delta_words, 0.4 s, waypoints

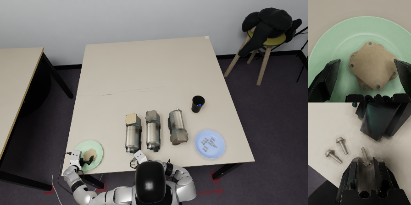R -110 1161 292, -40 76 51, 78 0 63, 19. L -436 1133 318, 15 62 77, 98 -2 -19, 81. Camera 1174, -2 85 52, 100 2 0

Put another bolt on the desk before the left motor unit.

R left 7 up 5 near 4 tipaway 1 ccw 1 tipleft 1 close 1 L right 0 tipaway 0 open 1
